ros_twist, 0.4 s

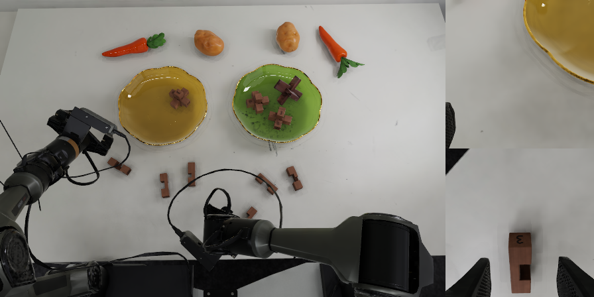R 112 -33 58, 19 -17 -97, 67 74 0, 42. L 365 318 104, 74 -9 -67, -42 -84 -34, 88. Camera 0 0 850, 37 -1 -93, -2 -100 0

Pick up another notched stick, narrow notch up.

right_twist: {linear: {x: 0.000, y: 0.000, z: 0.000}, angular: {x: 0.00, y: 0.00, z: 0.00}}
right_gripper: {position: 0.043}
left_twist: {linear: {x: -0.196, y: -0.069, z: -0.092}, angular: {x: -0.60, y: 0.32, z: -0.11}}
left_gripper: {position: 0.088}
